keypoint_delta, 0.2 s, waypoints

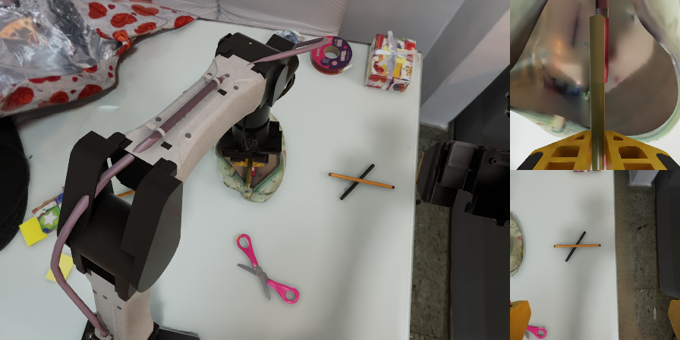R 252 378 136, 11 86 50, 98 0 -20, 94. L -9 613 253, -2 99 -12, 100 1 -7, 7. Camera 701, 0 93 36, 100 0 0

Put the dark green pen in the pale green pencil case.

R500500500 L495526506493501508507501507
